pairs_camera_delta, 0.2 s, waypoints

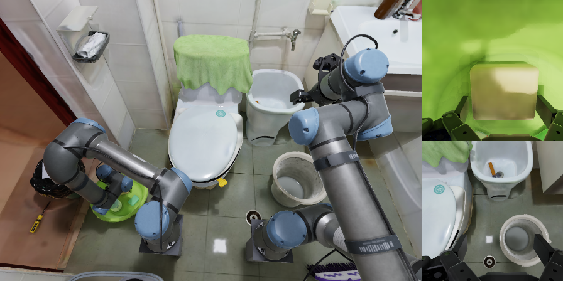R 339 -132 769, 1 9 100, 100 7 -1, 87. L -577 337 1407, -1 56 83, 97 -20 15, 88. Camera 1376, 2 -56 -83

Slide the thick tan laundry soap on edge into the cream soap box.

L: position x=+0 y=+0 z=+0 rotation rx=+0.0 ry=+0.1 rz=+0.1 grip=-40
